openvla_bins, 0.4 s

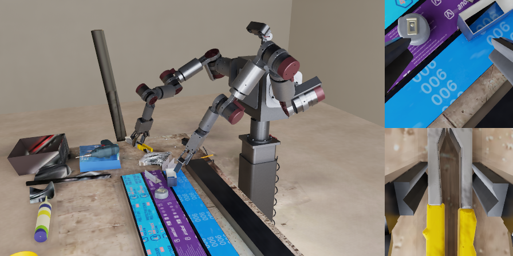R -316 87 2224, -31 68 67, 78 -23 59, 40. L -49 164 1605, -43 75 49, 42 -31 85, 73. Camera 865, 0 -94 -34

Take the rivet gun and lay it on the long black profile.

128 128 128 128 128 128 0 128 128 128 128 128 128 227
